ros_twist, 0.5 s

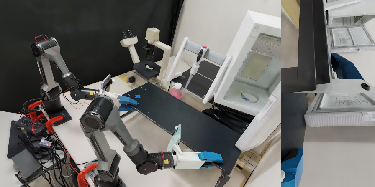R 306 -554 209, 85 -53 0, -2 -4 100, 10. L 257 -126 205, 70 -71 -1, -4 -5 100, 10. Camera -220 -589 793, 58 54 -61, 73 -67 12

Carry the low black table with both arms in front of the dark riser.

right_twist: {linear: {x: -0.003, y: 0.001, z: -0.067}, angular: {x: 0.08, y: 0.11, z: 0.00}}
right_gripper: {position: 0.000}
left_twist: {linear: {x: -0.002, y: 0.000, z: -0.064}, angular: {x: 0.08, y: 0.07, z: -0.01}}
left_gripper: {position: 0.000}
